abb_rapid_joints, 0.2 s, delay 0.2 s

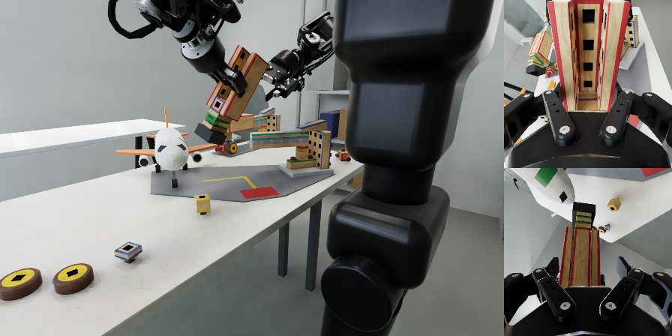R joints 91 -38 -20 92 56 22 -22, 357 -1 273, 8 88 -47, -88 -16 -45, 82. L joints -110 47 48 -102 108 25 -15, 357 83 282, 26 -81 -52, -92 -5 -39, 64. Camera -131 587 296, 62 -73 -29, -77 -64 0
T_ROB_R: MoveAbsJ [90.8,-38.3,-19.5,91.6,55.6,21.6,-22.0], vmax, fine, tool0;
T_ROB_R: g_MoveTo 82.2;
T_ROB_L: MoveAbsJ [-110.4,47.1,48.3,-102.0,107.6,25.1,-15.1], vmax, fine, tool0;
T_ROB_L: g_MoveTo 63.5;

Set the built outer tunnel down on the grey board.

T_ROB_R: MoveAbsJ [88.4,-34.9,-18.5,89.3,59.1,21.1,-20.4], vmax, fine, tool0;
T_ROB_R: g_MoveTo 83.4;
T_ROB_L: MoveAbsJ [-109.8,47.7,47.6,-102.0,107.8,24.8,-15.3], vmax, fine, tool0;
T_ROB_L: g_MoveTo 23.2;
